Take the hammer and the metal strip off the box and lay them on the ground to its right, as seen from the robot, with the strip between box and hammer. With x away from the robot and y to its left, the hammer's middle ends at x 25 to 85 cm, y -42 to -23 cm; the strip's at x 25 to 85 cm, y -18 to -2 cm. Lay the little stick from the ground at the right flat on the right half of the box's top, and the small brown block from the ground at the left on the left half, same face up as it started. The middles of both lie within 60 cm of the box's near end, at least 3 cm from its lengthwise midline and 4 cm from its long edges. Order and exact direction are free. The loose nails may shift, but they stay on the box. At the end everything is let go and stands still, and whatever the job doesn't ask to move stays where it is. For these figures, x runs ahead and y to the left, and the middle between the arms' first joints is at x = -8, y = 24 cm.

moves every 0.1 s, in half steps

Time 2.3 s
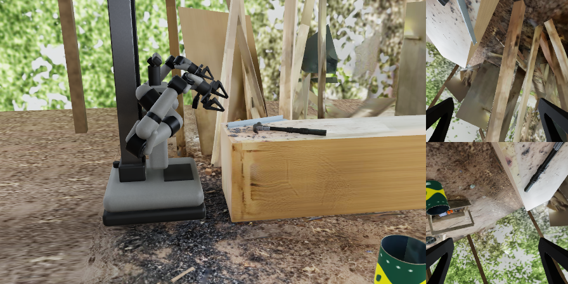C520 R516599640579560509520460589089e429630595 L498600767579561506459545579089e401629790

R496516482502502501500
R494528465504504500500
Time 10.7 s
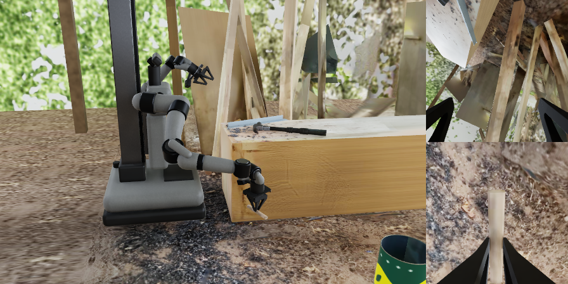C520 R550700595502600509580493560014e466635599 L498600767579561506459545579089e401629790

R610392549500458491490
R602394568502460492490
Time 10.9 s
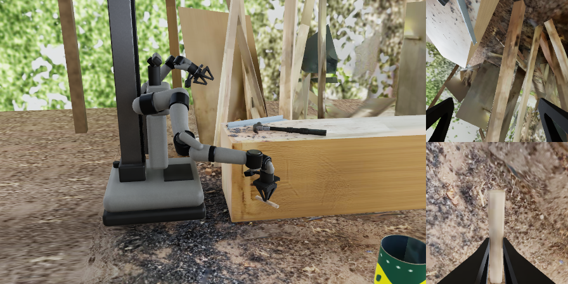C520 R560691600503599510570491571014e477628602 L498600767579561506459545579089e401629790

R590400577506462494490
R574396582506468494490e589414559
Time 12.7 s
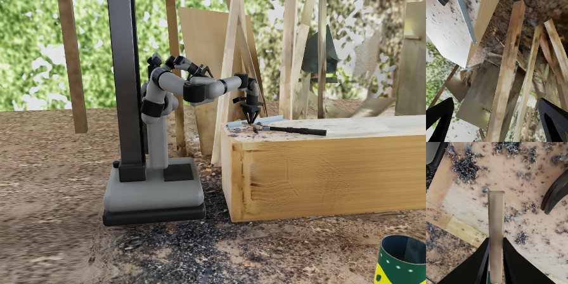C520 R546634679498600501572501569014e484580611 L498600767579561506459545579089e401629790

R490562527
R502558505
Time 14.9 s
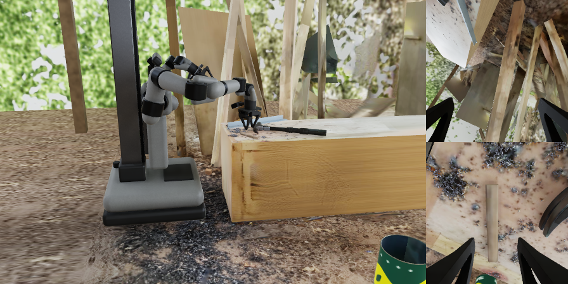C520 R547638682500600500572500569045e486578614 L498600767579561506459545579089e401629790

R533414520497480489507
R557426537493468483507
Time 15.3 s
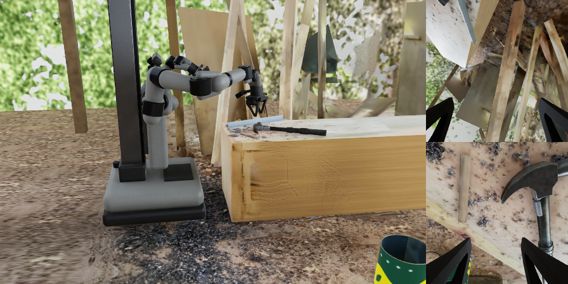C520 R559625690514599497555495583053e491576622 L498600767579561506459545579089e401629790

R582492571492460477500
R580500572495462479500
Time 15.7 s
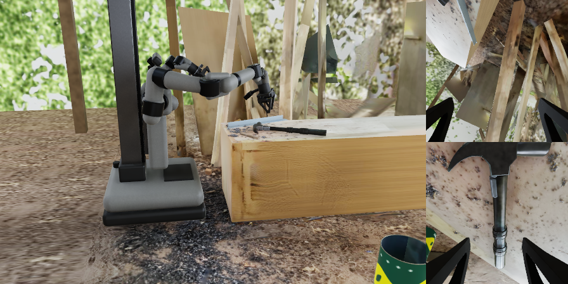C520 R574624702529596498533492594055e499579635 L498600767579561506459545579089e401629790

R519510519499490497500e506496526
R509502505e500488513
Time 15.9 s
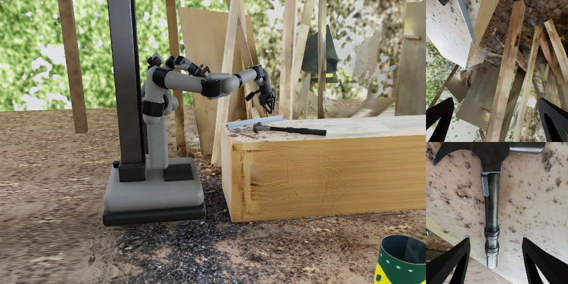C520 R576625703530595498531492595055e500579637 L498600767579561506459545579089e401629790

hold
hold
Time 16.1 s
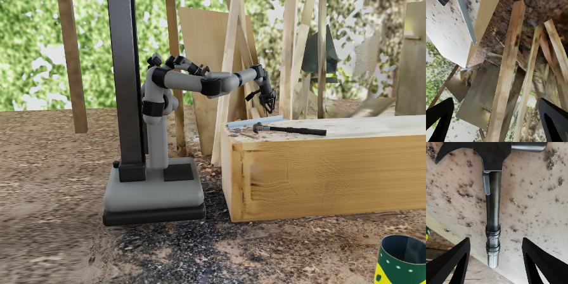C520 R576625703530595498531492595055e500579637 L498600767579561506459545579089e401629790

hold
hold
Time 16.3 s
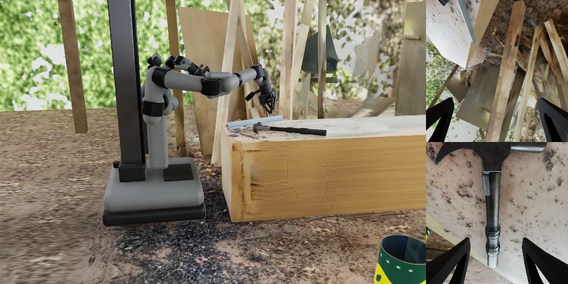C520 R576625703530595498531492595055e500579638 L498600767579561506459545579089e401629790

hold
hold
R514516494498500495500
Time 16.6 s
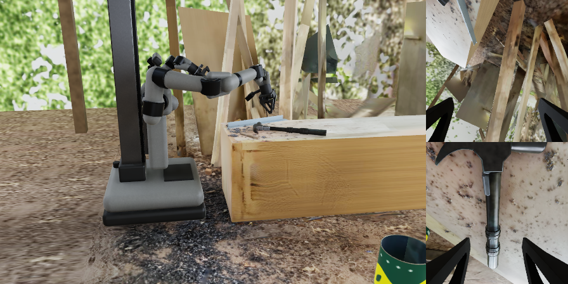C520 R576625703530595499530492595055e500579638 L498600767579561506459545579089e401629790

R528532490497500489500
R545560483493500487500
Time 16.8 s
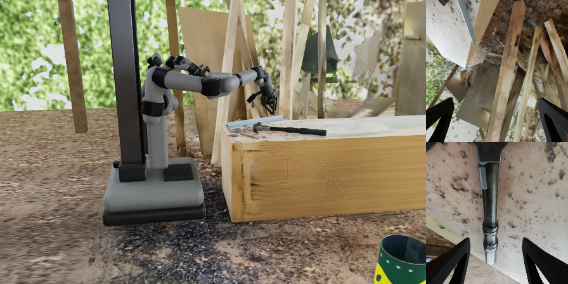C520 R580628702535594498530491595055e500580638 L498600767579561506459545579089e401629790

R554582479493500487500
R546582481495500493500
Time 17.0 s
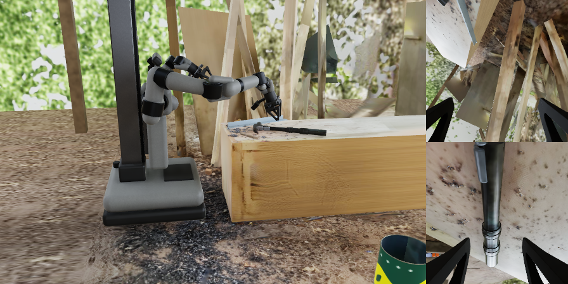C520 R586636700539592496530491595055e502584639 L498600767579561506459545579089e401629790

R532572487
R521552495
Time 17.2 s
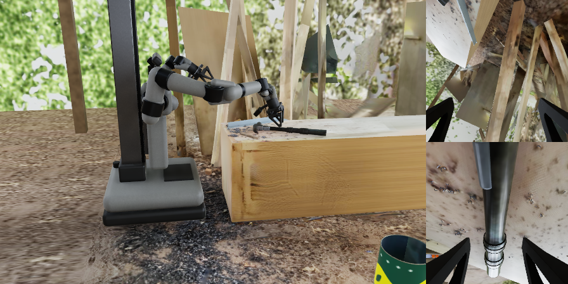C520 R588642699539592495530492595055e503587641 L498600767579561506459545579089e401629790

R513538498
R507522499
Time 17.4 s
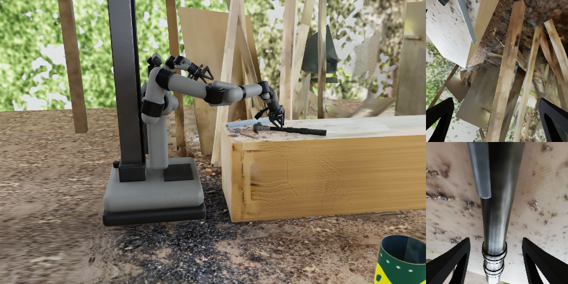C520 R589645699539592495529492595055e503588641 L498600767579561506459545579089e401629790

R505516498
R505510498
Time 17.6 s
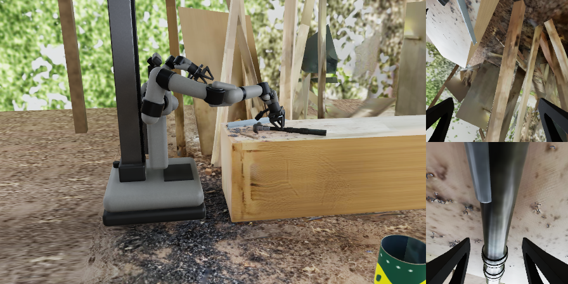C520 R590647699539592495529492595055e504589642 L498600767579561506459545579089e401629790

R503510499
R503506499500500500460e502512496
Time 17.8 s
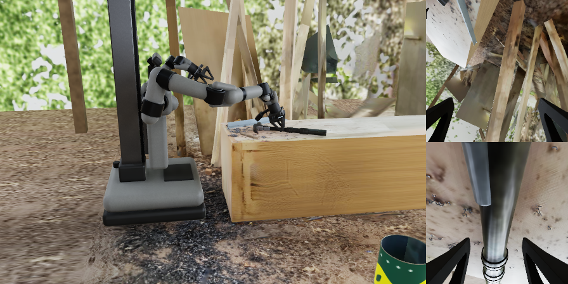C520 R590647699539592496529492595048e504590642 L498600767579561506459545579089e401629790

R503502499500500500460
R500504500500500500460
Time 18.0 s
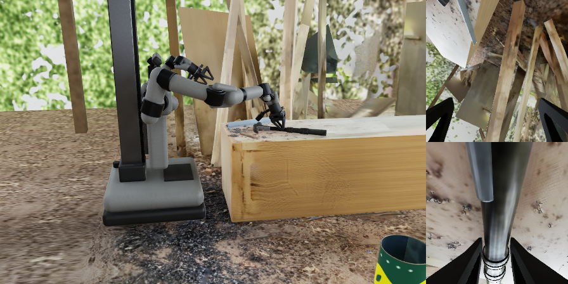C520 R590647698539592496530492595029e504590642 L498600767579561506459545579089e401629790

R497504501498500499472
R497504501498500499472
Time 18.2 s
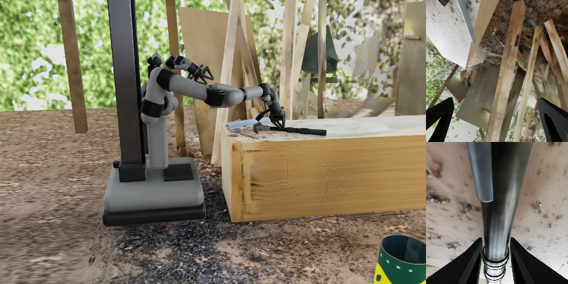C520 R590647698539592496530491595029e504591642 L498600767579561506459545579089e401629790

R497502501500498500472
R497484501
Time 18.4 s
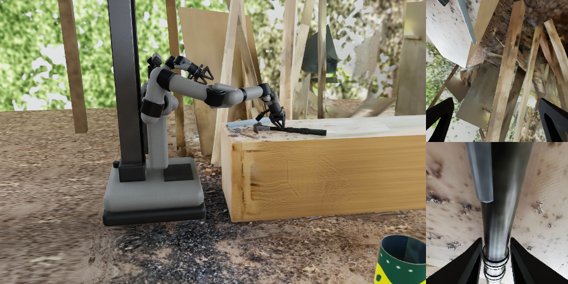C520 R590647698539592496530491595029e504591641 L498600767579561506459545579089e401629790

R496466498
R491444495
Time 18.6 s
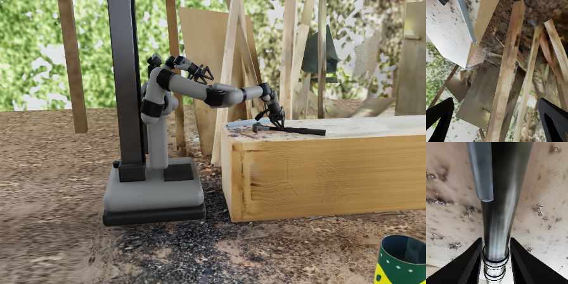C520 R589647699537593496529493596029e504590641 L498600767579561506459545579089e401629790

R491418495
R498410492501502494490
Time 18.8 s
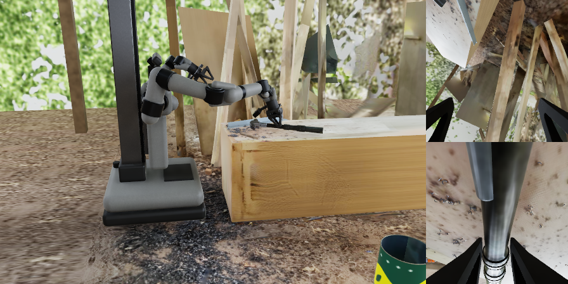C520 R586642699536593497527493596029e503588640 L498600767579561506459545579089e401629790

R503418486500504491490
R507444488501504494490
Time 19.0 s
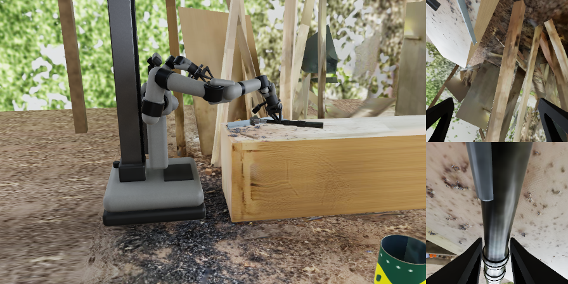C520 R586637698537593496527494596029e502585639 L498600767579561506459545579089e401629790

R510464494503502495490
R511472497
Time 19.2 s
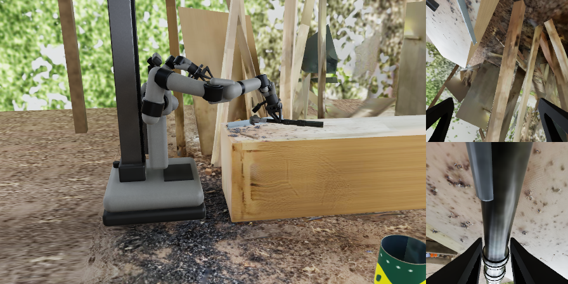C520 R586637698537593496527494596029e502585639 L498600767579561506459545579089e401629790

R511472497503504495490
R510472494502504496490
R509474496
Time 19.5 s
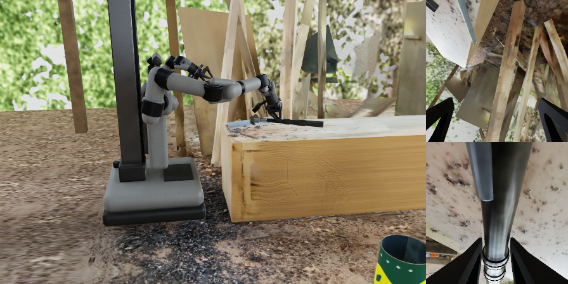C520 R586636698537593496527493596029e502585639 L498600767579561506459545579089e401629790

R508476498
R505486498
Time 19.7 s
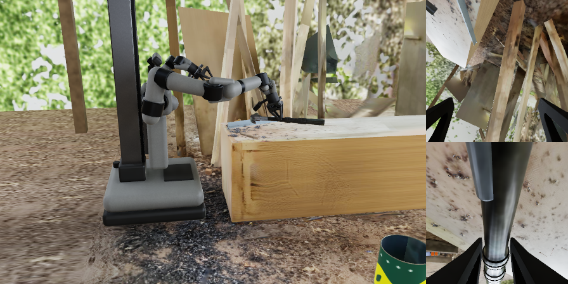C520 R587634698538592496528492596029e502584639 L498600767579561506459545579089e401629790

R503494499
hold
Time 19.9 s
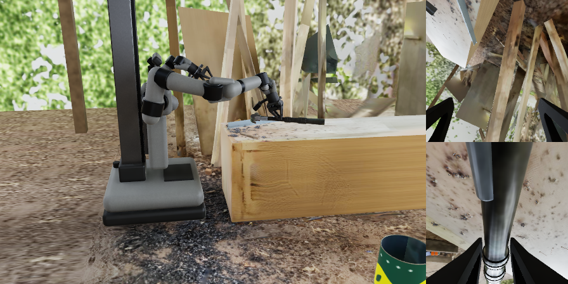C520 R587633698539592496528492596029e502584639 L498600767579561506459545579089e401629790

hold
R497492476
R494486452
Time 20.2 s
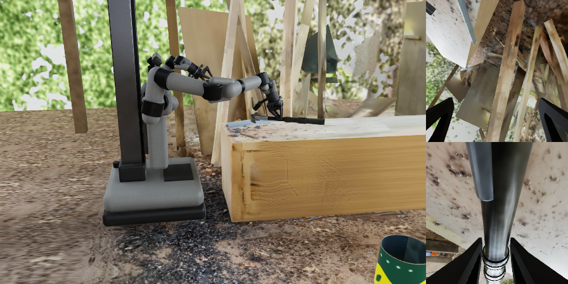C520 R586633696538592497528492596029e501583637 L498600767579561506459545579089e401629790

R489480406
R485480379
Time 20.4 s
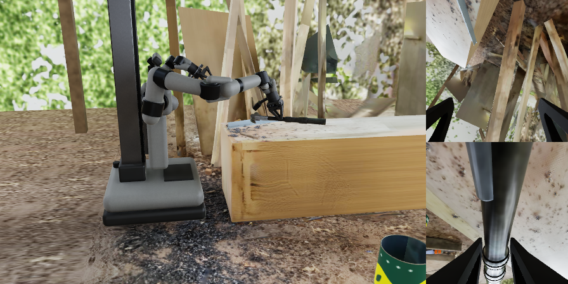C520 R585630687538592496528492596029e498581631 L498600767579561506459545579089e401629790

R480484363
R480484358500500500490e449498414
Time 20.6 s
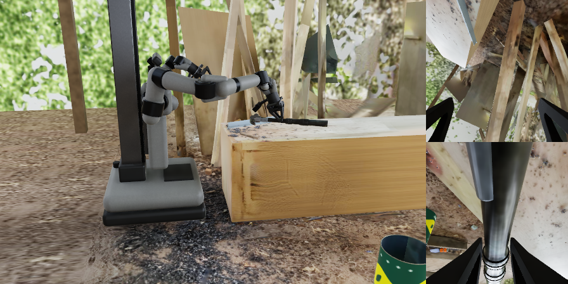C520 R583628673539592496528493596029e493579623 L498600767579561506459545579089e401629790

R475492360e447504417
R472504361
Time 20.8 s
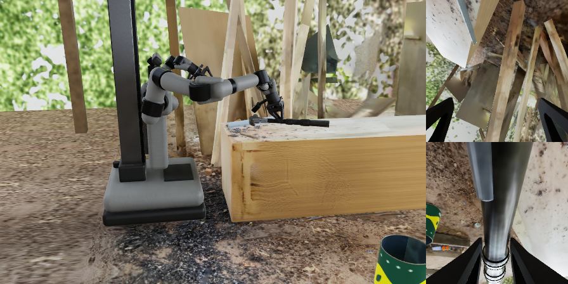C520 R582626664539592497526492596029e489580617 L498600767579561506459545579089e401629790

R467526358
R465530361
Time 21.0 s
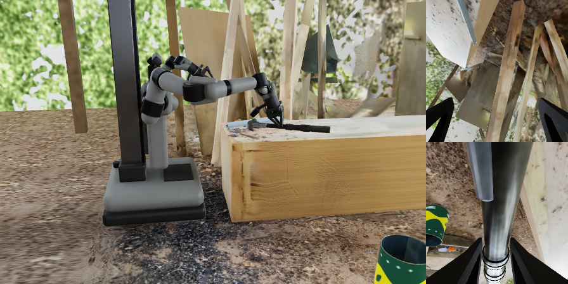C520 R579628650539592497527492596029e484579610 L498600767579561506459545579089e401629790

R463544369e442510442
R458558374e444516448
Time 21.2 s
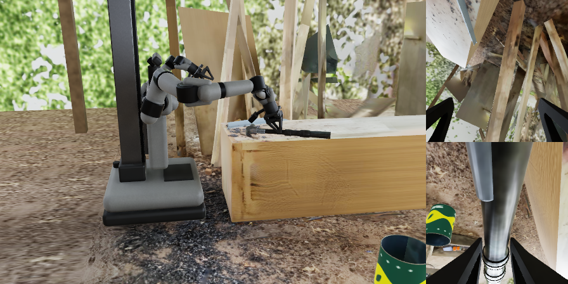C520 R575631634540592497527491596029e477579604 L498600767579561506459545579089e401629790

R455584385
R451600392498504504490
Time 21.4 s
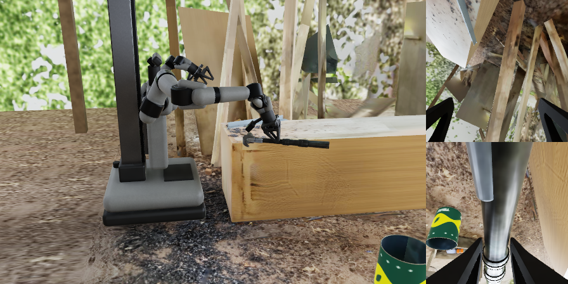C520 R571639623539592497527492596029e472580600 L498600767579561506459545579089e401629790

R450612415
R453618432501506503490
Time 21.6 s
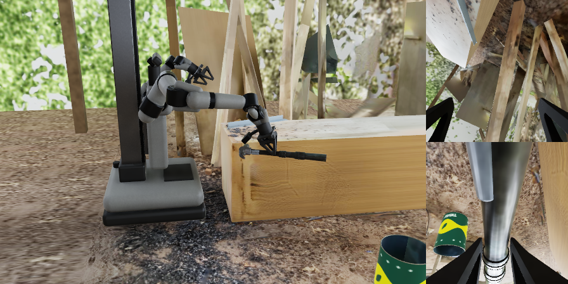C520 R566650615539592496528492596029e468581598 L498600767579561506459545579089e401629790

R454626446
R453630452499504502490
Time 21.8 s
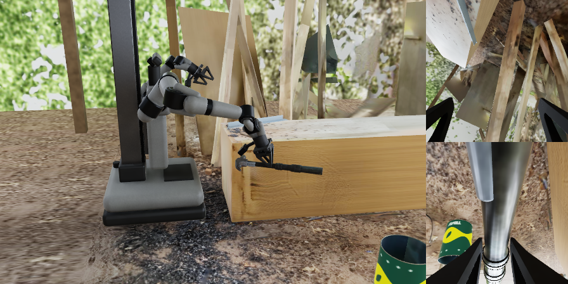C520 R562662610539592496530492595029e466583596 L498600767579561506459545579089e401629790

R454630455500506500490e487536482
R453630457502506501490e492544482
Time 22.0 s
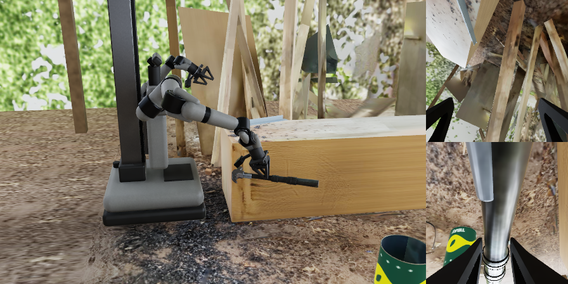C520 R559674607540592496531491595029e465587594 L498600767579561506459545579089e401629790

R452634454501508503490
R444642452499510506490
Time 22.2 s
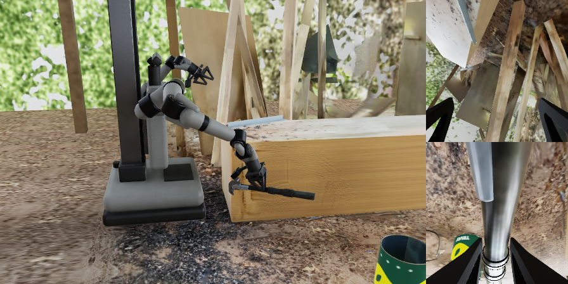C520 R554686602539592494534491594029e465592593 L498600767579561506459545579089e401629790

R449638455500512504490
R455632460500512500490
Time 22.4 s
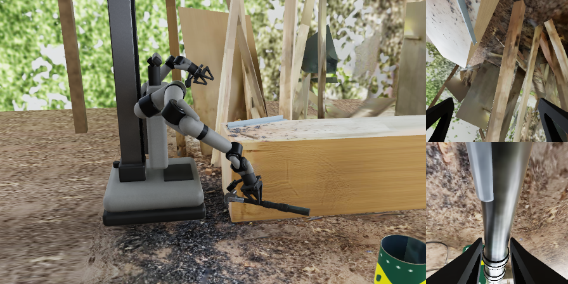C520 R551696599538592493537492592029e466595593 L498600767579561506459545579089e401629790

R458632464500516500490
R452640467501520503490
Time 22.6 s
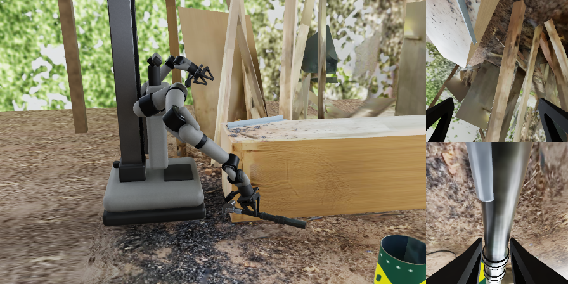C520 R547711594538592489544492589029e467604593 L498600767579561506459545579089e401629790

R453642468501524503490
R459642476502524501490e493612510
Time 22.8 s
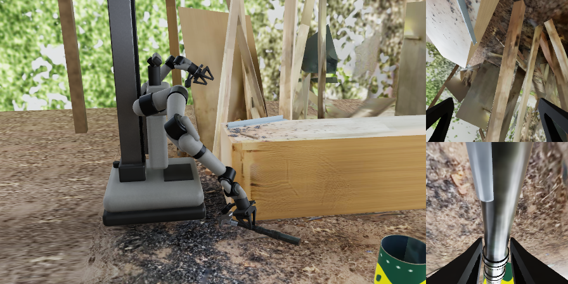C520 R543725590536592486552492585029e468613594 L498600767579561506459545579089e401629790

R475628487503516499490e490616515
R476622494502510501490
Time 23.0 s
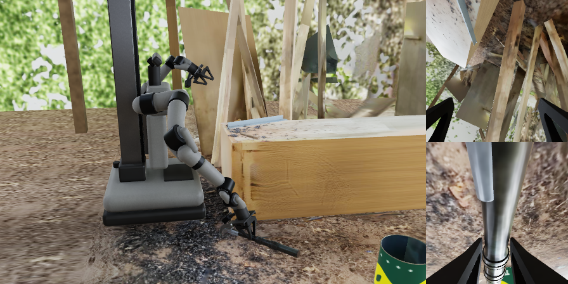C520 R543735588537591484556491582029e467624596 L498600767579561506459545579089e401629790

R471602503502504505490
R480574512
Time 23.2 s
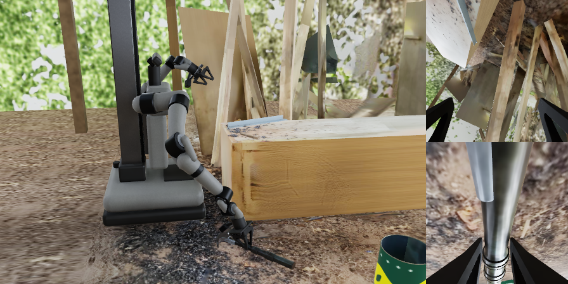C520 R540743587535592483558493581029e467631599 L498600767579561506459545579089e401629790

R497540514
R505522507
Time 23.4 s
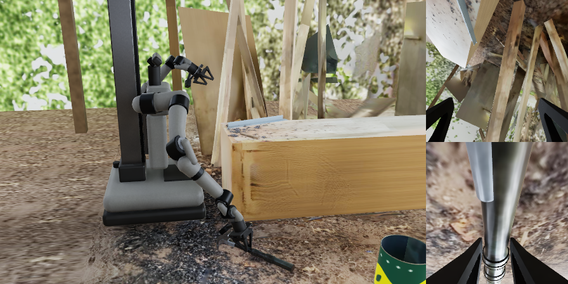C520 R541748589535592484558492581029e468635601 L498600767579561506459545579089e401629790

R499516502
R493516501
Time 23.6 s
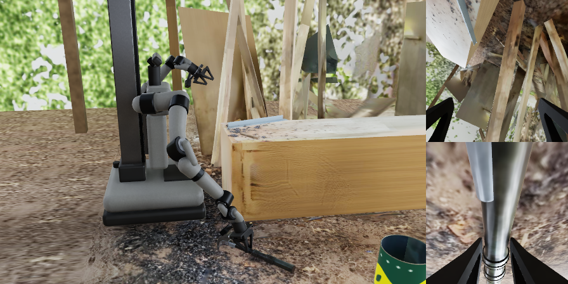C520 R541749589535592484558492581029e468636602 L498600767579561506459545579089e401629790

R495510502500498500529
R495504502500498500529
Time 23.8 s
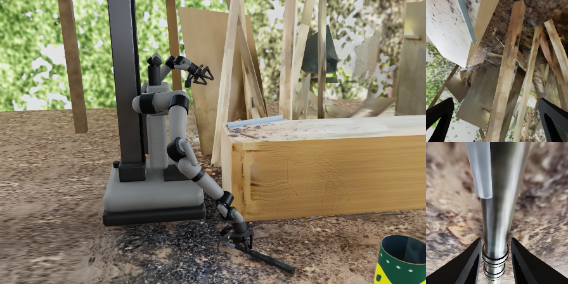C520 R542749588536592484558491581041e468637602 L498600767579561506459545579089e401629790

R495504502500498500525
R482514504501498503506
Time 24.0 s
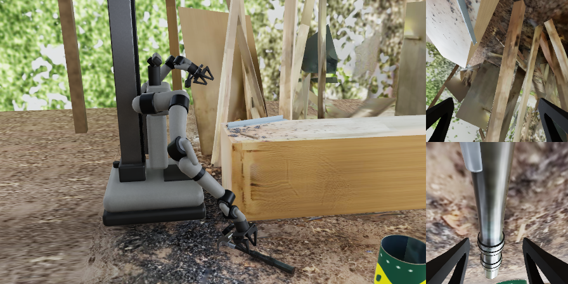C520 R544747588538591484557491581056e469636602 L498600767579561506459545579089e401629790

R474520506
R478518504
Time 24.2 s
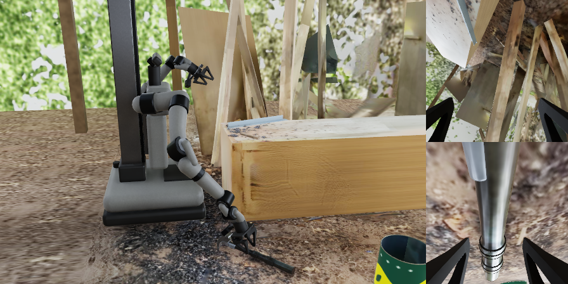C520 R542748588537592484557491581056e468637602 L498600767579561506459545579089e401629790

R485512503
R495504502
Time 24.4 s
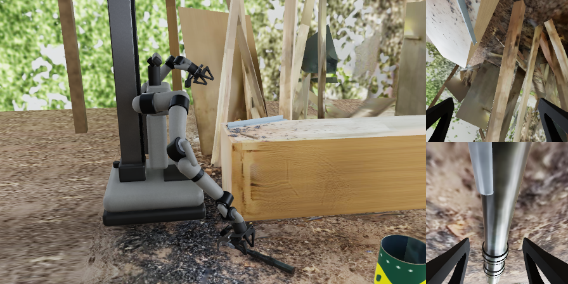C520 R541749588537592484557491582056e468637602 L498600767579561506459545579089e401629790

hold
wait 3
R499476502
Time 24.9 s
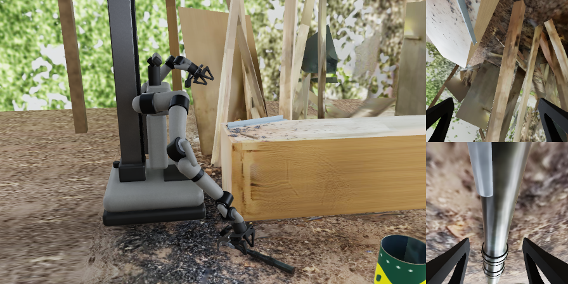C520 R541749588537592485557491582056e468637602 L498600767579561506459545579089e401629790

R499450502
R504424497499500502500
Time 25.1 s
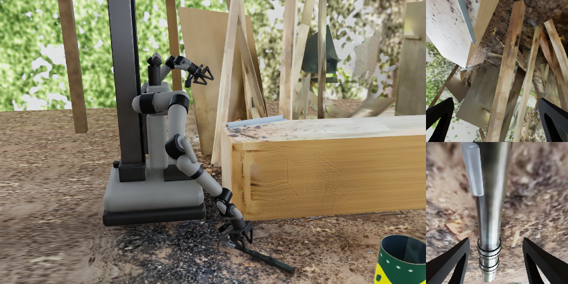C520 R540744591536592487556490582056e467631599 L498600767579561506459545579089e401630790

R508410489496498500500 Le515514501
R517390507497492501500 Le517514502
